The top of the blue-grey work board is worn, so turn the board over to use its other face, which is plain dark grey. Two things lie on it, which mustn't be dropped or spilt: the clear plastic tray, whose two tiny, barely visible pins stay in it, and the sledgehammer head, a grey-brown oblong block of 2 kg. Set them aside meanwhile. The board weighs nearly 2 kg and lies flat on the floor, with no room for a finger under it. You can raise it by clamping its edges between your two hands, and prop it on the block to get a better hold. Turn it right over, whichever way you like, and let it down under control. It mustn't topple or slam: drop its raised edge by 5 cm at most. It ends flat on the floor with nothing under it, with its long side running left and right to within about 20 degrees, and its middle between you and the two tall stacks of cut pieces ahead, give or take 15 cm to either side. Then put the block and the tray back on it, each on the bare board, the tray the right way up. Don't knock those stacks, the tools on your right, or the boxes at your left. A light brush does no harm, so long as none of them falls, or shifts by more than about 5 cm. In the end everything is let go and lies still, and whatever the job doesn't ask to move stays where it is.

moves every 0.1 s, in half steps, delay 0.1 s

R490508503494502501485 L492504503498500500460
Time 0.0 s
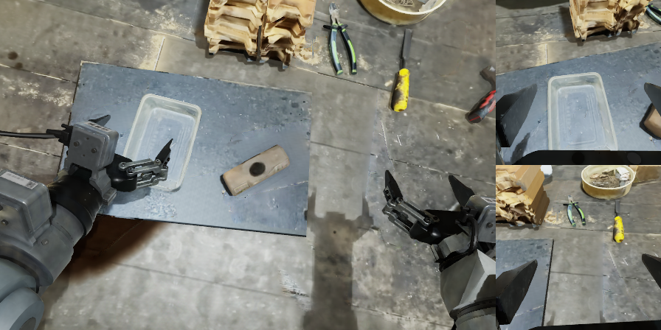C577 R580616274506554584600498494101e580565121 L475623291527559576594500467102e423568149

R480514504488504503485 L483510506496498500460
R459522513481506506488 L471516511492496501460
R448530516473510507500 L465520512490496501460e459498531
R436532522471510509500e580518603 L456520517490496501460e450496538
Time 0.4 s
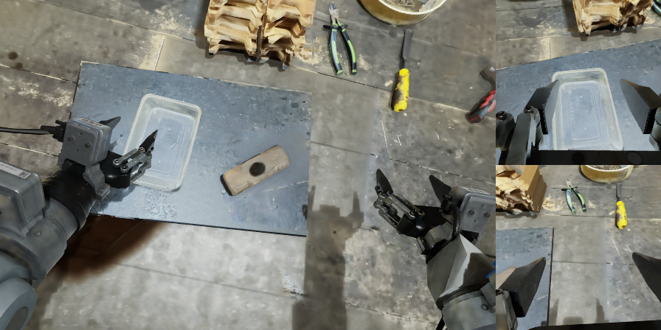C577 R576621274509564576599499489087e579568127 L471625292526562574595498469055e422568150

R436536522469508508500 L452526518488496503460
R461528513478502501500e609486608 L467520514490496501467
R455526515478502501500e557498606 L462518517490496501480e473500531
R449538514470508503500 L454526517486496502494e464496538
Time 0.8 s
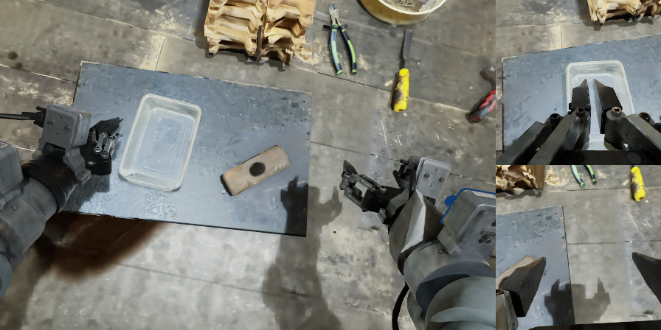C577 R564629276509580560598503482087e594570150 L463629295523568570596496472000e416568157

R460522519480506502500 L459520515490496503500
R462524517480508504500e492508584 L461520515490496501500
R451538510471512507500e481510597 L453528515488494501500
R462522517480508504500 L458518519492496503500e464490534
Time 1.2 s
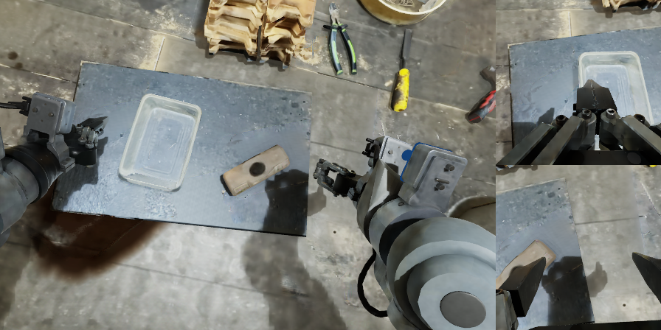C577 R555635278508590543597503475087e593572167 L454634298520574565597496475000e410568164

R462524517482512504500 L459520515490496501500e454484540
R451536508475518507500e453510578 L450528518486496504500
R459524511483512506500e484496568 L463522512490496503500
R475520513486516504500 L461522515490496503500e453476544
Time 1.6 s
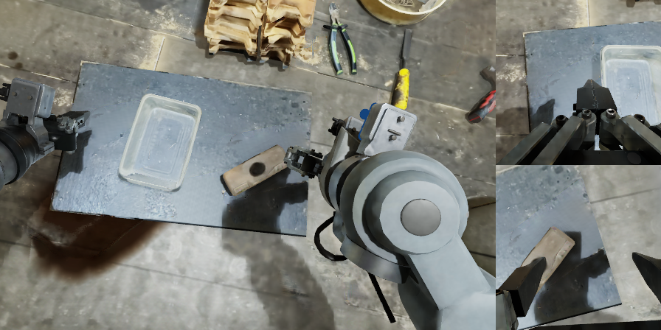C577 R546639280507595531594504467087e585574180 L446638301518578560597495478000e403565171

R458530505481526506500 L455530513486494500500e440464559
R442528507479532510500e449500564 L433532526484494504500
R452526504483536508500e467490562 L438536521482494504500
R466520504488536503500 L438536521482494504500e456460570
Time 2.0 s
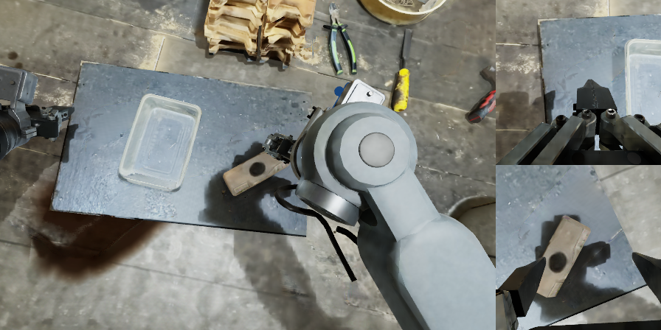C577 R537644281506598517586504449087e578574190 L437643304515583553598493483000e394560181

R458518499491534505500 L436534522484496504500
R478512499495520505500 L459522513492496503500
R484508502494518503500 L467520510492496501500
R478510499494524503500e504484532 L471522507490496499500e479470545
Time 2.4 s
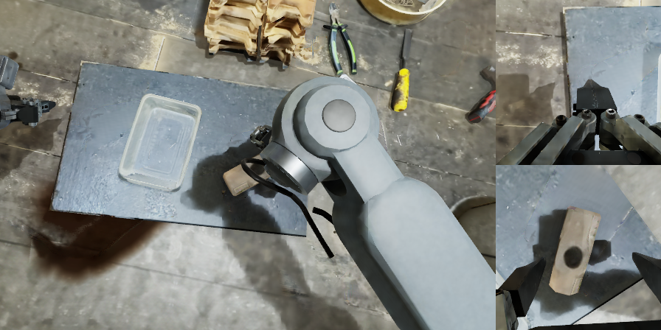C577 R531647281505599510573503432087e575572198 L428648308512588546599493487000e388554192

R478506501496522502500e502484532 L459518515490496503500e477468549
R480508500496518502500 L465516512492498503500
R482508500496518502500 L477516507492498501500
R482506498496516502500e501486524 L478512505494498501500
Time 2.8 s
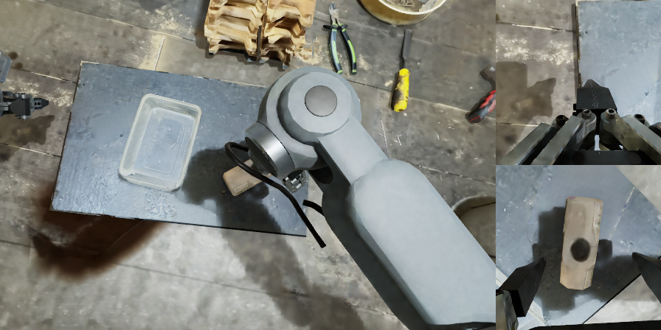C577 R526648280504600506562502422087e575570203 L422652310511591541599493489000e386550199

R488504499496514502500e513480529 L485508506e485474528
R498502504498508498500 L490506501496500500500e481468528
R496502502498506500500 L484506502
R492504499498506500500e512484521 L488506503496498502500
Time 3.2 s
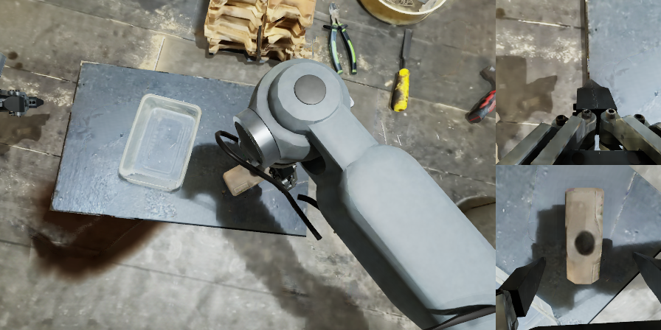C577 R524649280503600504555501417087e576568207 L419653311511592538599492490000e384546204

R492504499498508502500e519478526 L484508504
R500502504 L493506505e487472528
L496504500e487472524
Re505494507 L492502499
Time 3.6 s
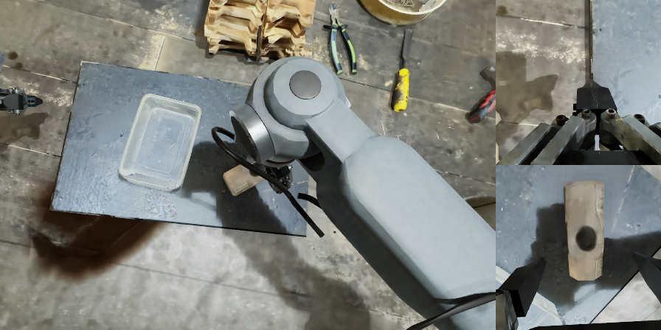C577 R522649280502600502552501415087e578565210 L417654311510592537599493491000e383544206

Re505494507
R504500504
hold
hold
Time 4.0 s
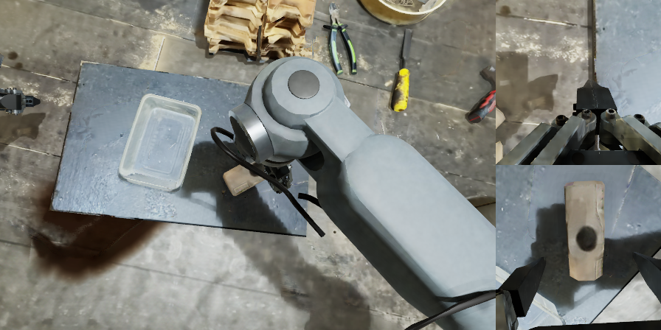C577 R522649280503600502552501415087e578565211 L417654311510592537599493491000e382543207

hold
hold
R500510500500502500500 L502510500
R502520500500504500500 L502522500
R502544500500506498500e500492514 L504546500
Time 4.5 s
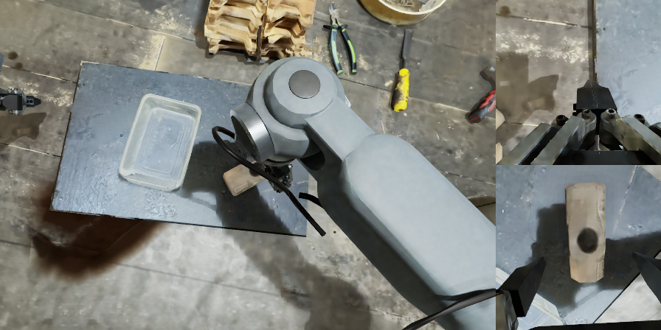C577 R523651281503600503551501414087e578565211 L417656311510592537599493491000e383544209

R502562502500506498500e496490517 L502562502e518512530
R508568503500504498500 L502568500e520510534
R506562499 L496560500
R501540494 L496538498
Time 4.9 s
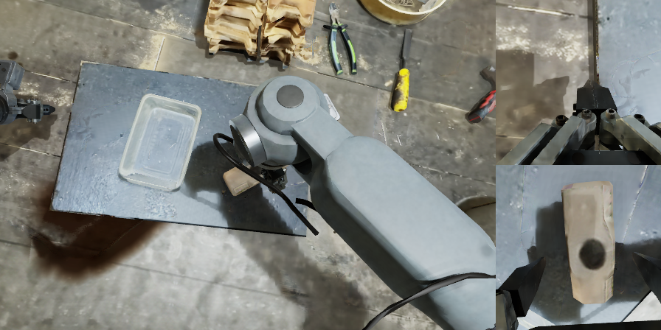C577 R523662282503600504548502412087e577564213 L418667312510592538599493491000e386546212

R501534494e496492515 L496530498
R498532500e496490519 L496528502
R506524501 L502524500e508500519
R502516500 L500516498e504494518
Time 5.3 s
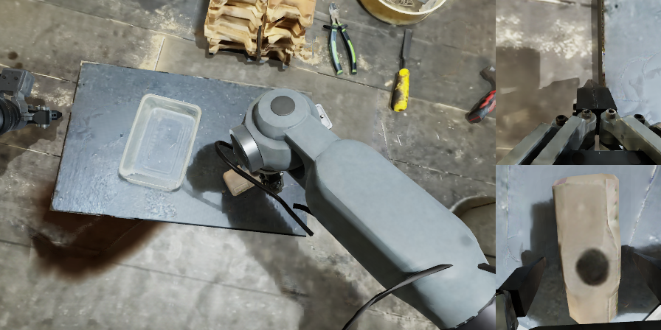C577 R523669281503600503548501412087e576563214 L419674311510592537599493491000e390549214

R498514498 L494512503
R498510498498500500460 L494508501
R498504496498500500460e499494508
R496500498500500500460e501494508
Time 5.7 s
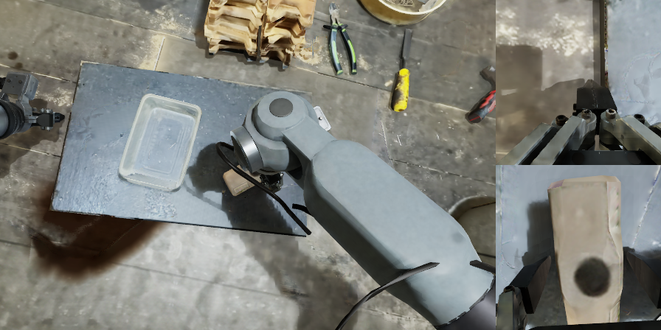C577 R524671281503600502547501412068e575563214 L418676311510592537599493491000e390549216

R500498502502500498460
R500500500500500500460
R500500502500500500460
R500500502500500500460
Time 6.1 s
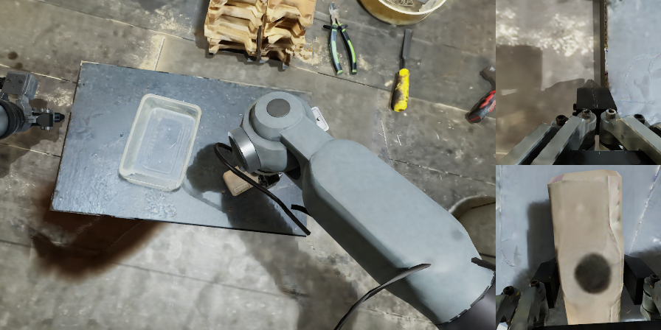C577 R523671281503600502548501412053e575563215 L418676312510592537599493491000e390549216

R500494500
R500488500
R500482502
R495478505
R489478509e512484517 Le497488512
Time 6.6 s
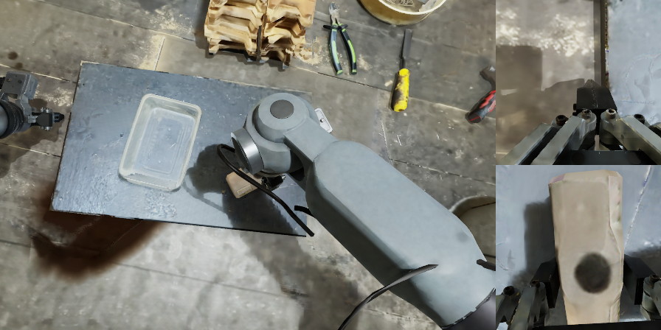C577 R525670280504600501547499412053e576563215 L418676312510592537599493491000e390549216

R484476514e512480521 Le496488515
R486470518
R488474521
R488480518 L502502496
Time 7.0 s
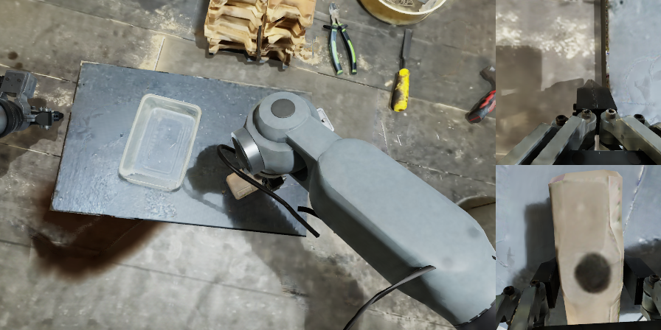C577 R525668279504600501547499412053e578561217 L418675312510592538599493491000e390547217

R487484514 L502502498
R487484514
R487484514
R489488513
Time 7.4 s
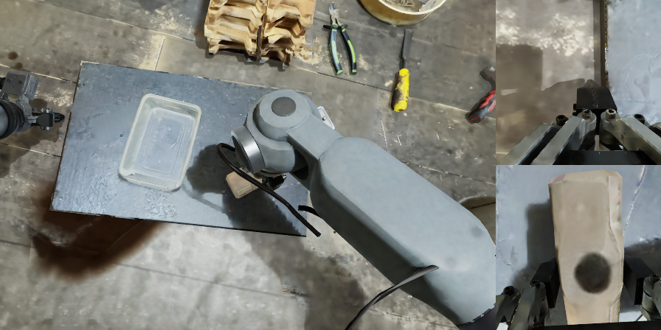C577 R525668280504600501547499412053e579560217 L418676312510592537599493491000e390547217

R493492509
R495496505
R496498502
hold
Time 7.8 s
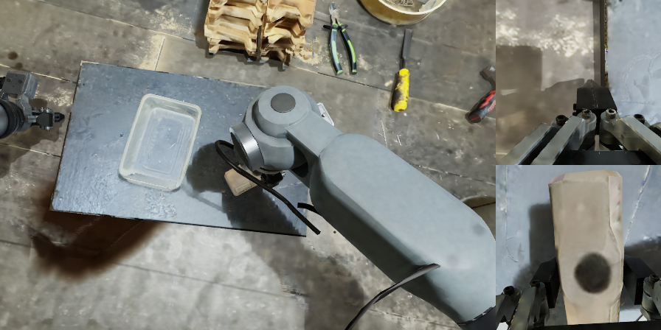C577 R524667281503600502547500412053e579560217 L418676312510592537599493491000e390547217

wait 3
R508494501 L508500499
R518488500 L516500498
R544484499500496500490 L526500497
R564482499500494498490 L532502494
R576488499500490498490 L530502495
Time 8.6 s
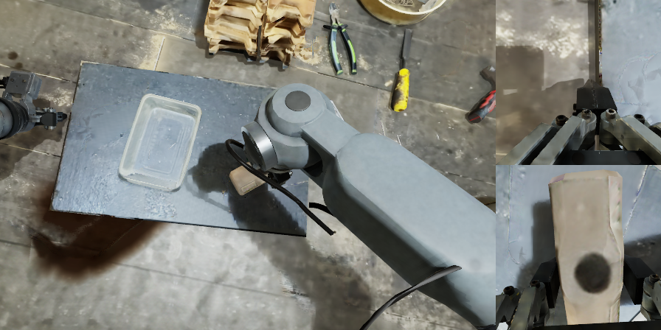C577 R528664281503600502549501413053e583559216 L420675312509592538599494491000e390547218

R576492499500484500490e560474493 L528502495e503498510
R566496498500484500490e552476494 L530500497e503496512
R570500498500484498490 L538500496
R574502495500482500490 L546500495497504494500
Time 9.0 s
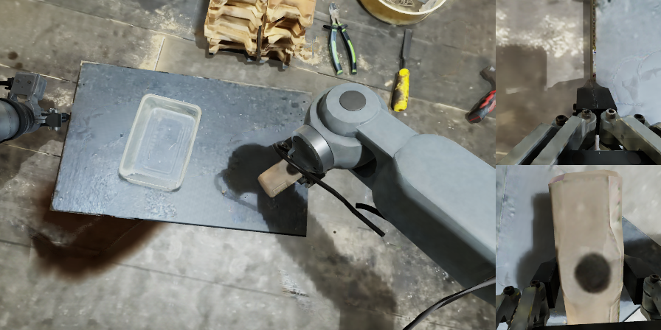C577 R542663281502600503558501418053e594555214 L422675312507592538600496492000e390547219

R574502495500484498490 L548502494497504494500
R578502497500484498490 L549502492497502494500
R574502497500482498490 L551502492
R574502497500484498490 L549502492
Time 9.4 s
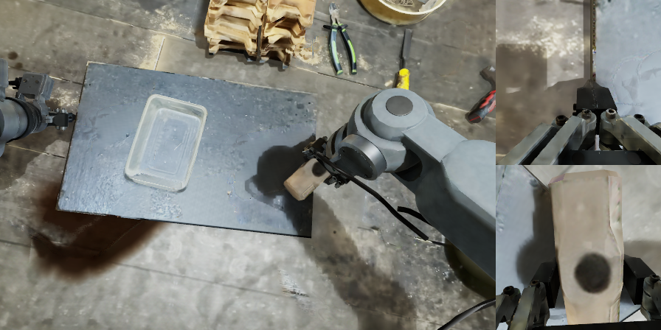C577 R555663280502600503568501426053e602551211 L425675312507593537600495492000e391548219

R580502497500484498490 L551502492499502494500
R582502497500484498490 L553500492e505500509
R580502497500486498490e530488478 L551500492e505500511
R582504497500486498490e528490479 L553500492500504496500
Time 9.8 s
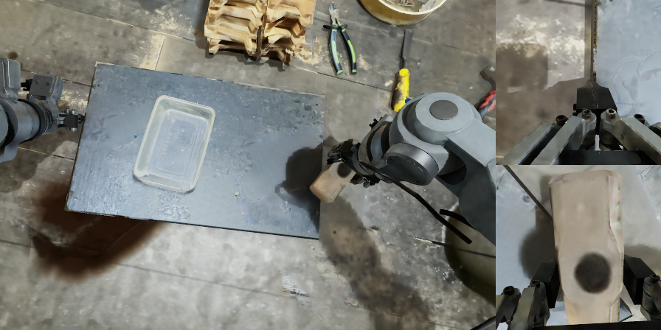C577 R569663280501600503577501436053e609547209 L430675311508593537600495493000e392548220

R582504495500486498490 L551502492
R582504493498486498490 L553502490
R586502496498486498490 L557502489499504494500
R588502498500484498490 L555502490497504494500
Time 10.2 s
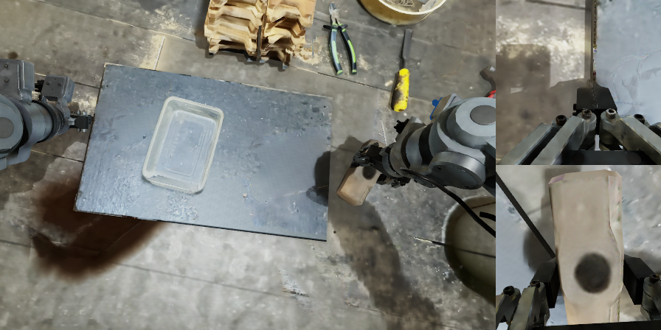C577 R582663280500600503584502446053e614544205 L435675311507592537600495492000e393549221

R586502496500486496490 L551502490
R590504494500486496490 L553500490
R588504494500486498490e525462503 L555500490
R588502494500488498490e523458509 L555500490
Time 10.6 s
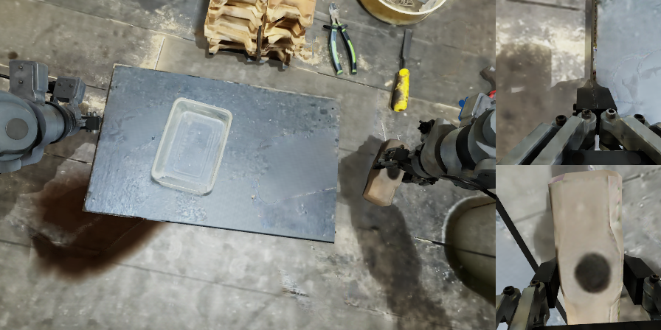C577 R595663280499600504590502457053e618540204 L439675310507593537600495492000e394550221

R594500493497486494490 L555500490e509502511
R598502493497484494490 L553500492e510502513
R592502493500486496490 L551500492
R588514494500490496490 L553500492
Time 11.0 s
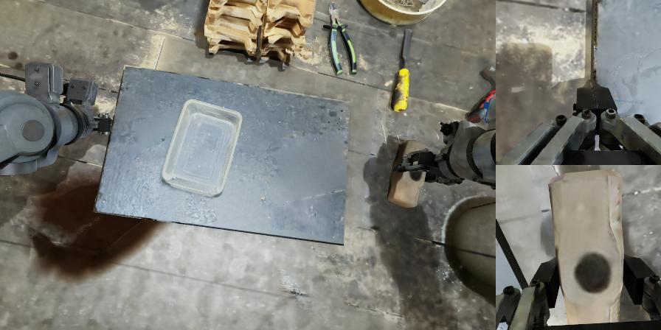C577 R608664280498600504595503468053e621532208 L445676310508593537600495492000e396551223

R580526495499492494490e489484529 L555500492
R568532492497494494490 L555500490
R546530495 L549500490
R534526498 L541500491
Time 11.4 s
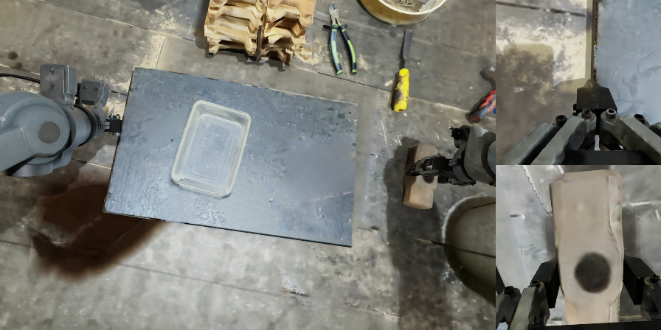C577 R617668279499600503597502475053e619529213 L450676309508593537600495492000e398552223

R527526493 L535500492
R525524489e486498518 L535500492
R527516493e490490519 L535500492
R532506496 L527498493e501494508
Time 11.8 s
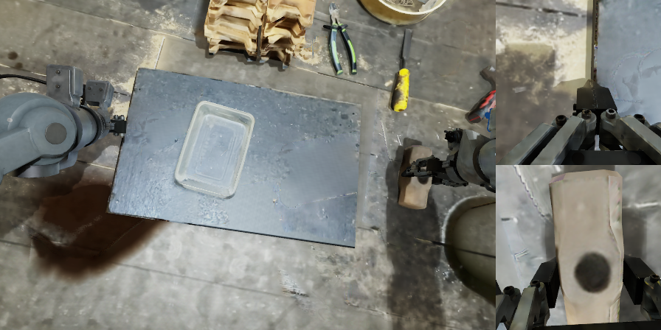C577 R617673279498600503597503475052e616531216 L451676309508593537600495492000e398553224

R534502502501502494490 L517496494e495490509
R530506501 L507496495
R526508497 L502496496
R523508493e491492513 L502496498
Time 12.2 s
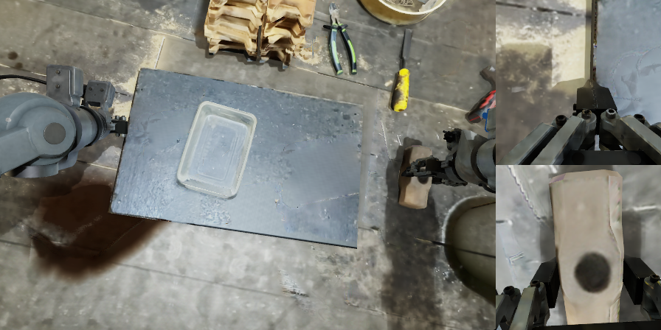C577 R618674280499600504597502475052e614531218 L452675309509593536599493491000e398552224

R527504493500502496530e495490513
R532498496500502496530 L504500498
R529500493500502496526 L504500498
R524512477498502496509 L504500498
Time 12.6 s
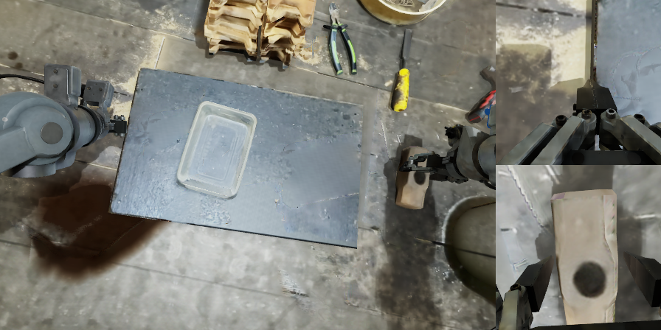C577 R618674282499600505597502475076e613529220 L452675309510593536599493491000e397551224

R522512477
R516508482
R509504491
R505504495
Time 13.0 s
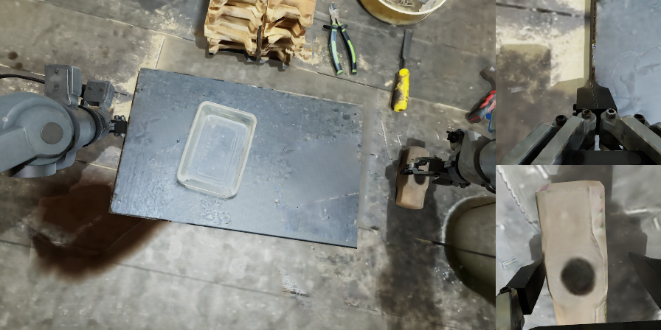C577 R621675280500600504597501474080e613530219 L453675309510593536599493491000e397551224

R504502496
hold
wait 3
R500486500 L500490500
R498470500 L498480500
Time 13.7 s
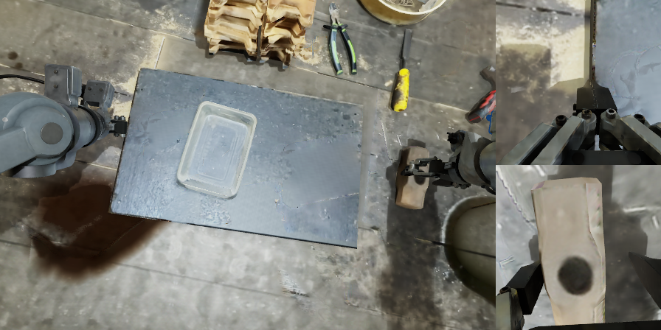C577 R621675279500600504597501474081e614529219 L453674308510593536599493491000e397551224

R493436505500500500509 L496458502502500500540
R487412508500500500509 L491444505502500502540
R466412500511492505506e553416474 L496424502502500502538
R438426487519482510500e557420457 L504412500502500500519
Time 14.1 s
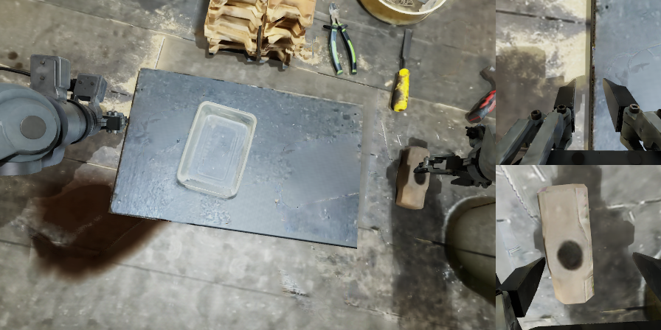C577 R621660280502600507597500475089e623518214 L451664308509593536599494491039e393547223

R437466461521478510500 L533432492502504502507
R437494461523478509500 L558460481503506506500
R447508464515482508500 L562480477502504504500
R454510465515484508500 L560486475502504504500
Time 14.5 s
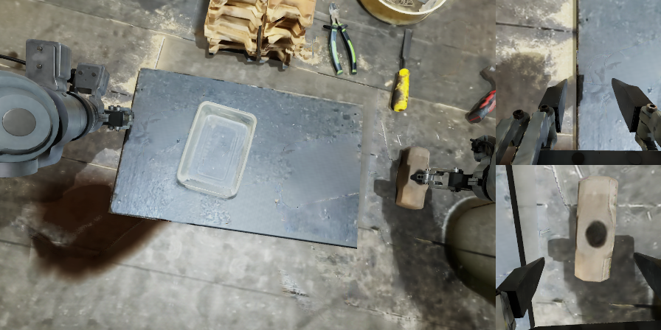C577 R613656274497598520599506488089e630510206 L457655306508593537599496489045e390545223

R456508471521482508500 L557494473503504508500e522514516
R460510464517484508500 L561496475502506504500e522514518
R458510465517484508500 L560494477502506504500
R456508469521482508500 L558492479505504507500
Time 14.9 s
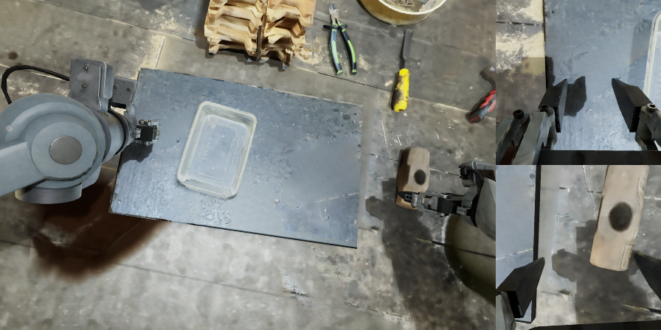C577 R607658269490594532599511501089e634511199 L468654300505592538599500486045e394548225

R461512462515484508500 L562494479503504506500
R462512464517484508500 L560494477503504506500
R462508468521482506500 L558494477505504507500
R464510464517484506500 L560494477502504504500
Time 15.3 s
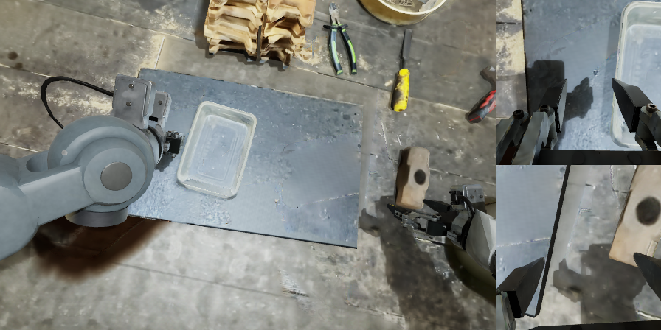C577 R600659263482588544598513515089e635512194 L479653296502592540598506484045e401553226

R462510466517484506500 L558496477503504506500
R462510468521482508500 L556496477503504508500
R468512463517484506500 L560496477503504506500
R472514463517484504500 L552494482505504505500
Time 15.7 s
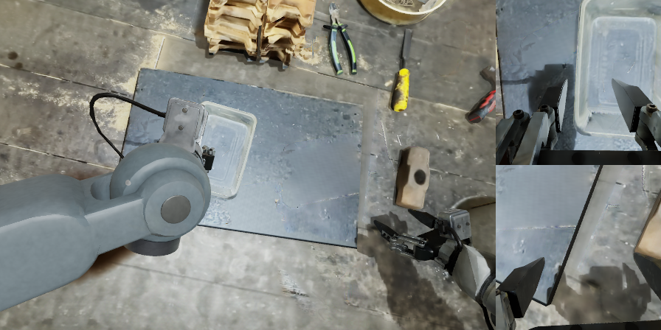C577 R593661257472580553595514529089e635516191 L492652290499591541598509480045e410559228

R466510468521482506500 L558494479505504507500
R468512467515484506500e496532482 L554496478503504506500
R470512467517484506500e493536479 L556496479503504506500
R469506477521484506500 L550496482503502508500
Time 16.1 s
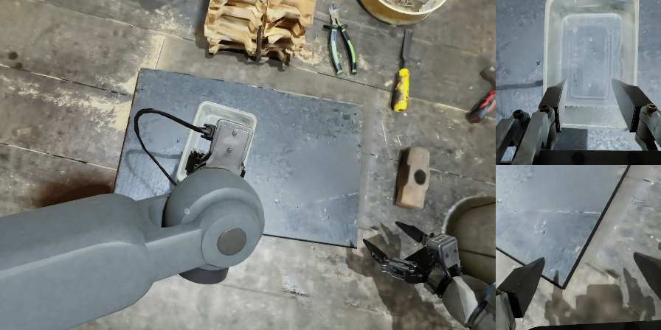C577 R587663250463572559590513542089e634522188 L503651285497590543597514478045e419564228

R470512471517486504500 L554496480503502506500
R473510477517488504500 L541498485503502506500e542508513
R477510478515488504500e493536471 L531498490503502506500e534504514
R482510480510488503500e494532462 L527498493
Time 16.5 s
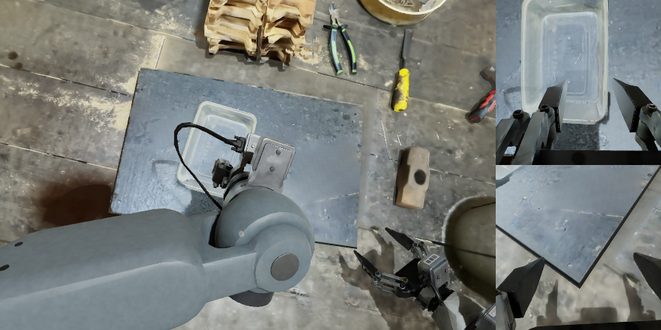C577 R581664245454562563585509552089e632528186 L513650281495590544595518476045e428567230

R489504491510494503500 L521498493502502504500
R491502495508496503500 L514500496
R487504493506494501500 L512498499
R487502495506494501500e497518470 L508498499
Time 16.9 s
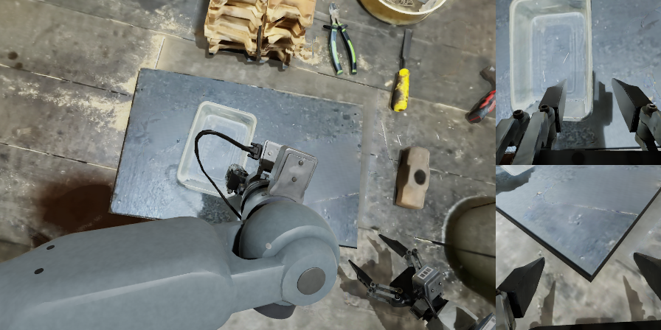C577 R579666242450558565582507557089e631533181 L518650279494589545595519475045e433568230

R487502495506496503500e496520464 L512498499502500504500
R493502495506498503500 L512500499e518496514
R494500497506496501500 L512500499e516494514
R492500501 L502498504
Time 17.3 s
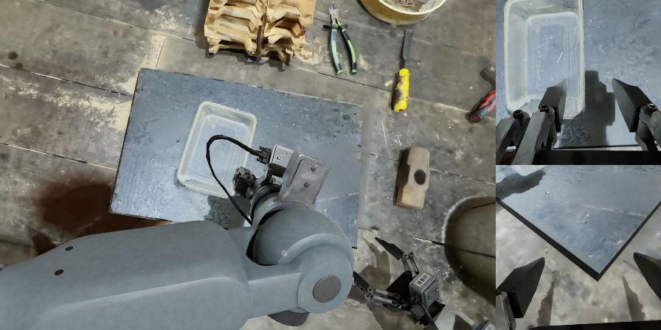C577 R578666240447555565580506560089e630536177 L520649277493589545594520474045e436568231

R495500505e498506486
R495498505e498506486 L496500504
R498498504 L496500504
R498498504 L496500504
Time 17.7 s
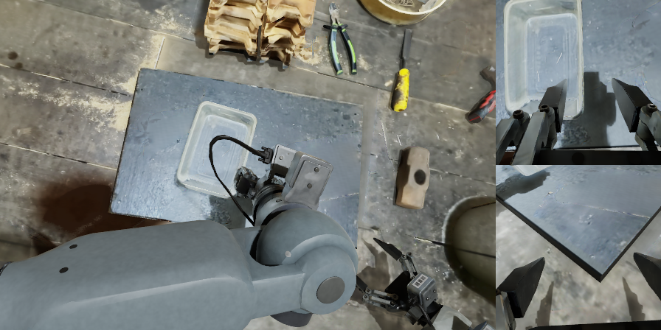C577 R577666240447554565579505561089e630537176 L521649277493589545594521474045e436567232

R496498502
R496500502
hold
hold
hold
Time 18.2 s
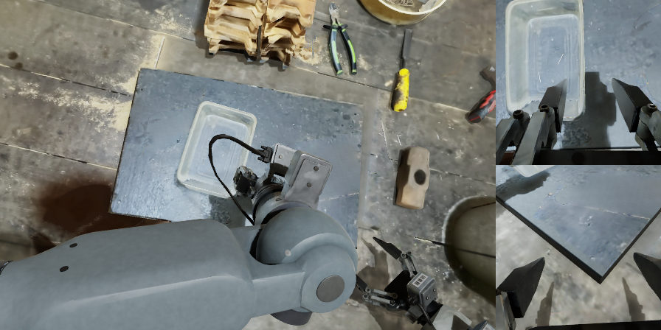C577 R577666241446554565579505561089e630537176 L521649278492589546594521475045e436567232

hold
L498510504
L497520510
L493540525
L490556535502498502500
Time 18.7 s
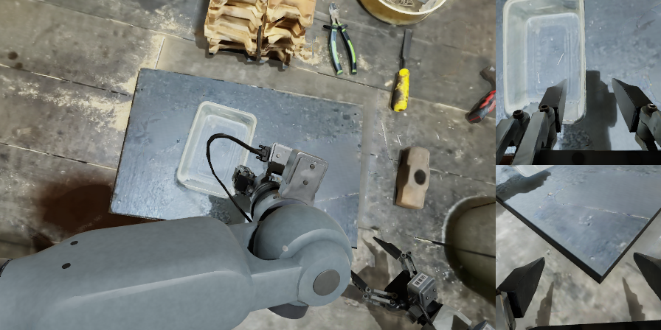C577 R577666241447554565579505561089e630537176 L520652279493589545595521475045e437567232

L486562538
L490562533
L491552529
L491544523
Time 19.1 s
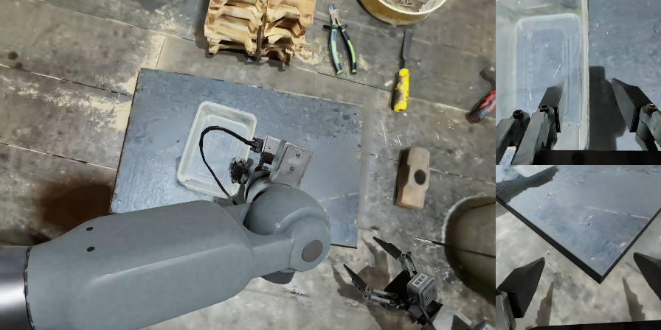C577 R577666241446554565579505561089e630537176 L519664286492588546595521476045e440567233

L496530515
L497518510
L501508506500500500460
L502502504500500500460
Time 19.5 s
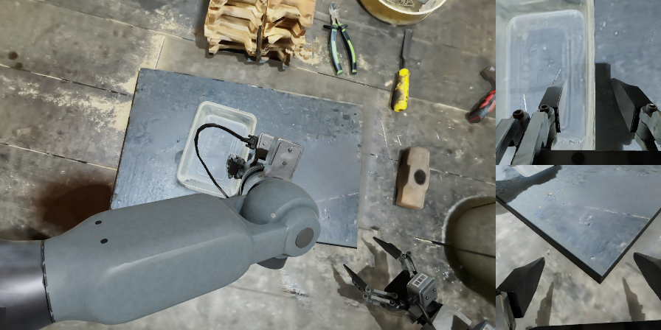C577 R577666241446554565579505561089e630537176 L517669288491588546595522476040e442568233

L504498502500500500465
L504498502500500498485
hold
hold
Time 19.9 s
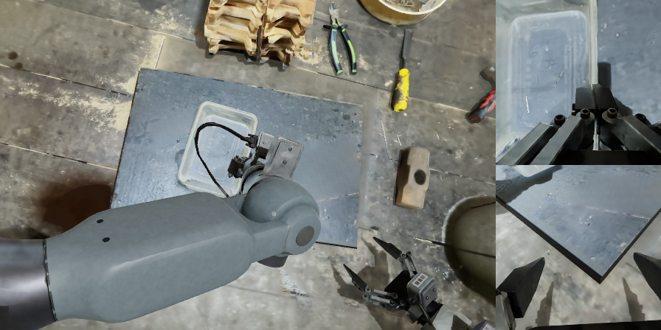C577 R577666241446554565579505561089e630537176 L517669289491588546595522476002e442568233

hold
L502488498
L502476498
L502460500
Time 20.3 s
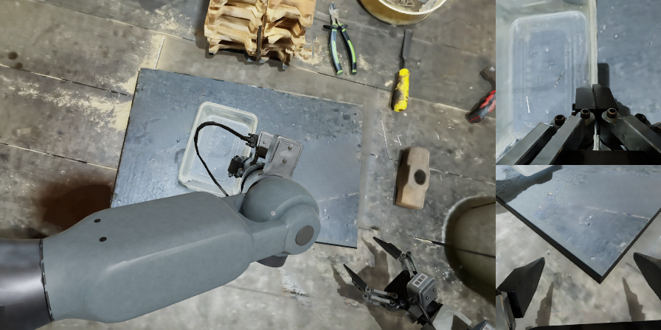C577 R577666241446554565579505561089e630537176 L518668289491589546595521476001e441567233

L502450502
L502448504
L502450502
L502470502
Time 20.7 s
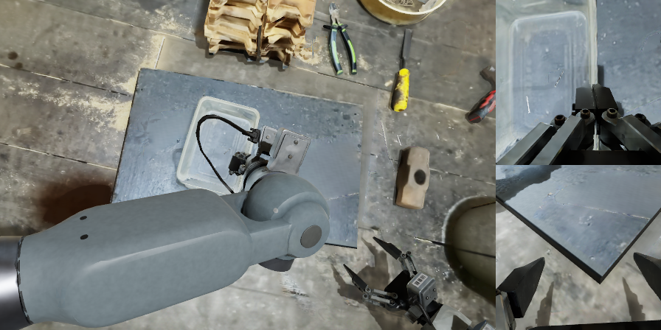C577 R577666241446554565579505561089e630537176 L518659288491589545595521476002e439566234

L502488504
hold
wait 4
L481500508
L463500514
